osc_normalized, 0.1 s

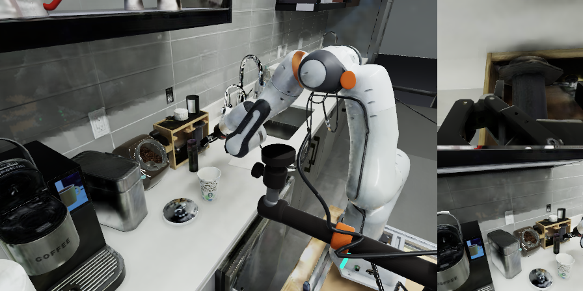R 693 -89 258, 71 -8 -70, 11 99 0, 80. Camera -2 724 851, 53 -69 -50, -79 -61 0

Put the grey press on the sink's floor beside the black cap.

[0.054, -0.007, -0.007, -0.007, -0.017, 0.000, -0.82]
